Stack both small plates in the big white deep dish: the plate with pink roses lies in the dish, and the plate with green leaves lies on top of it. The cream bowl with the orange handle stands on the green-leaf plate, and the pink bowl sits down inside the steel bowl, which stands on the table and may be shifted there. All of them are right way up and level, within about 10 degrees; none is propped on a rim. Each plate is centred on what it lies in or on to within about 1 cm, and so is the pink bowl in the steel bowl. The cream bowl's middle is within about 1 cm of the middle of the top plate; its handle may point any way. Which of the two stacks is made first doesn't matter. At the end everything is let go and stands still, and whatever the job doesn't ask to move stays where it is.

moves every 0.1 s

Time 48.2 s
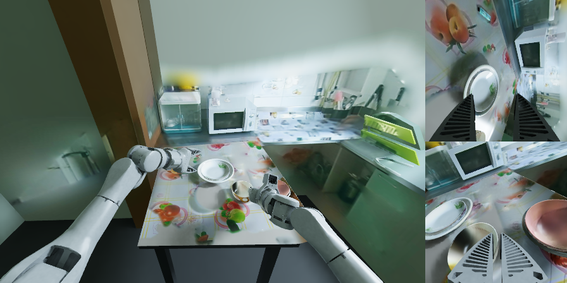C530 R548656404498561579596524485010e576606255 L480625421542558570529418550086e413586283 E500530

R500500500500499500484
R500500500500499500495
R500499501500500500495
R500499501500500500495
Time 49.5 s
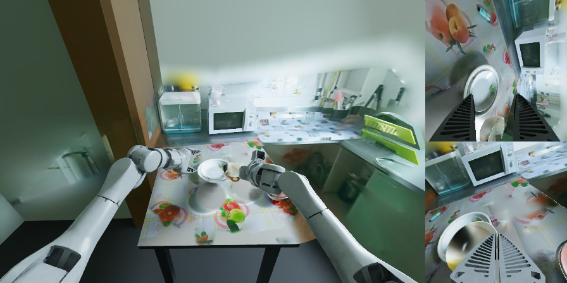C530 R534640422493562579597523491005e567600276 L480625421542558570529418550086e413586283 E500530

R457495549500496501495
R460494550501496500495
R465497547502497501495
R469501542501498501495
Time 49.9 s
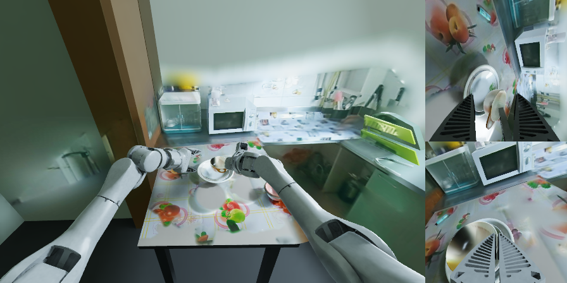C530 R520642440488562578597523496005e556590292 L480625421542558570529418550086e413586283 E500530

R478504530
R484502521501499500495
R492500511
R497498505
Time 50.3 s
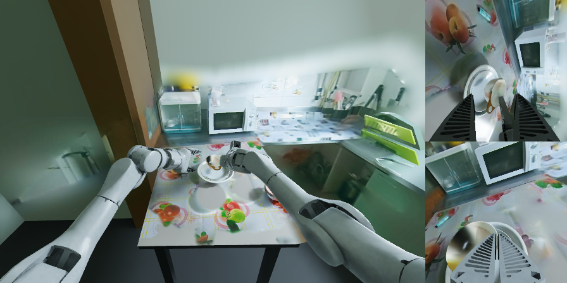C530 R515644446487562578597524497004e550583299 L480625421542558570529418550086e413586283 E500530

R499497502
R499498501
R499498501
R499498501
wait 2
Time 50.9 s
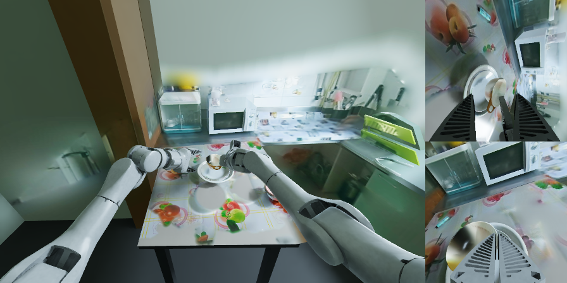C530 R514643447487561578597523497004e550583299 L480625421542558570529418550086e413586283 E500530

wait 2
R499507500500499497495
R499513499499499494495
R500516499499500496495
R500514501
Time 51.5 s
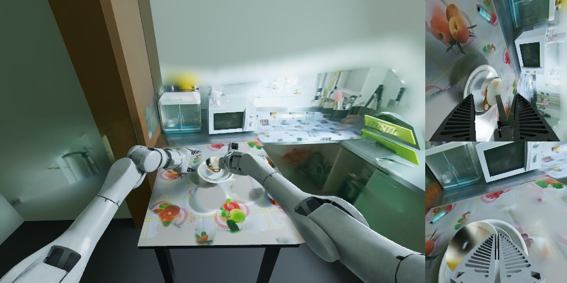C530 R514648447490562578598518498004e548581300 L480625421542558570529418550086e413586283 E500530

R500514500
R500512500
R500506500
hold
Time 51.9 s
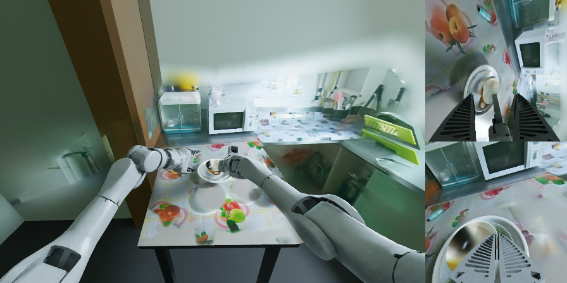C530 R514652447490562578598518498004e547581300 L480625421542558570529418550086e413586283 E500530

hold
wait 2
R501500500500500499529
R501499500500500499529
R501497499500500500522
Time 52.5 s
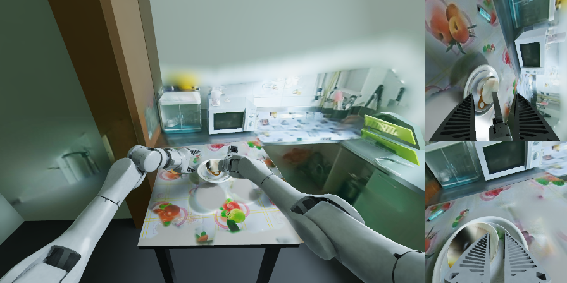C530 R514651447490562578598518498031e547581300 L480625421542558570529418550086e413586283 E500530

R501495499
R506488498
R510480498
R511469489
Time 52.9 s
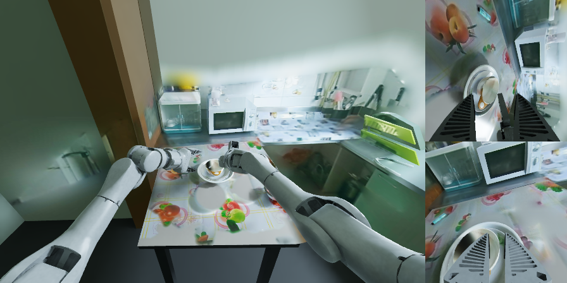C530 R515643446490562578598518498032e550583299 L480625421542558570529418550086e413586283 E500530

R509462478
R507459470
R506457468
R505467475
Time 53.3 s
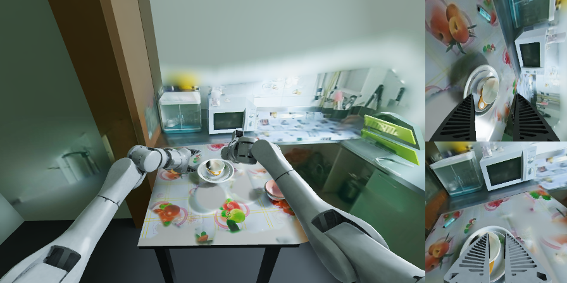C530 R517625436490562578598518498032e555588294 L480625421542558570529418550086e413586283 E500530

R503478482e493504493
R503491490e492502496
R499500495
R501503498
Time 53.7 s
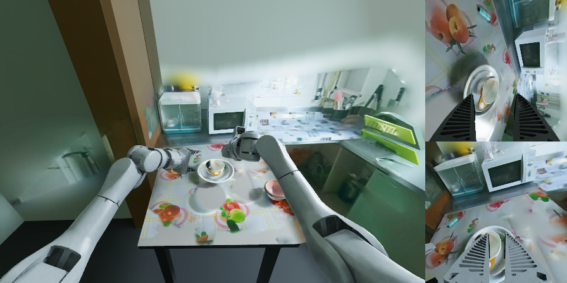C530 R517621433490562578598518498032e554589292 L480625421542558570529418550086e413586283 E500530

R502502499
R503502499
R503501500
R503501500
hold
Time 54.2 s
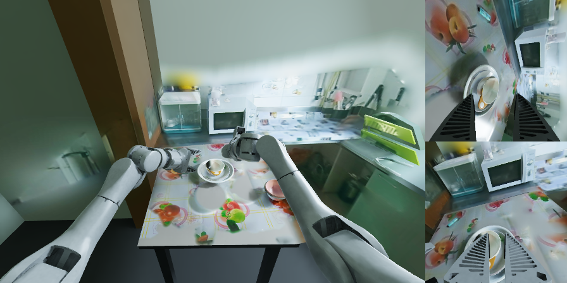C530 R518621433490562578598518498032e553589292 L480625421542558570529418550086e413586283 E500530

hold
hold
hold
hold
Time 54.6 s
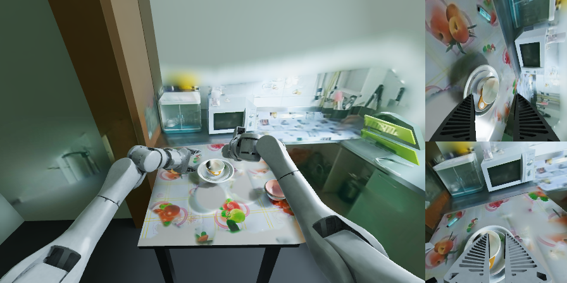C530 R518621433490562578598518498032e553589292 L480625421542558570529418550086e413586283 E500530

hold
hold
hold
hold
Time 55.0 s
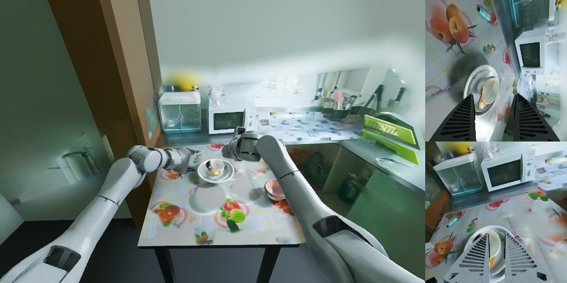C530 R518621433490562578598518498032e553589292 L480625421542558570529418550086e413586283 E500530

hold
hold
hold
hold
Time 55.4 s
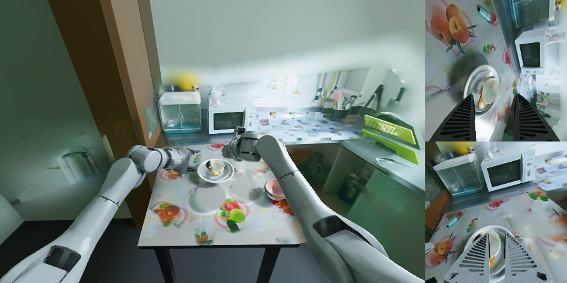C530 R518621433490562578598518498032e553589292 L480625421542558570529418550086e413586283 E500530

done
